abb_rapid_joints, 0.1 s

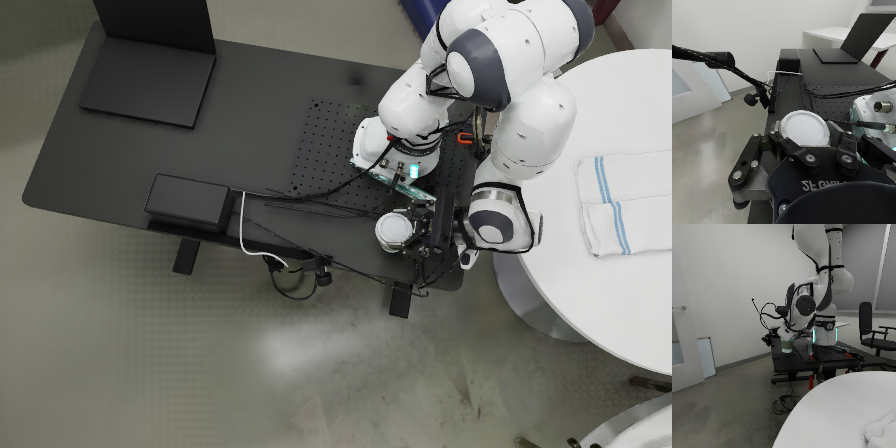R joints -32 10 -18 -162 -47 117 -7, -15 -225 109, -87 -2 -49, -1 100 -2, 80. Camera -63 -626 1391, -6 29 -96, 98 20 -1
MoveAbsJ [-32.3,10.0,-18.2,-162.2,-47.3,116.9,-6.7], vmax, fine, tool0;
g_MoveTo 79.7;

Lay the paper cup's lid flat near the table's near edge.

MoveAbsJ [-32.1,8.4,-17.9,-163.1,-46.2,116.2,-8.2], vmax, fine, tool0;
g_MoveTo 50.4;
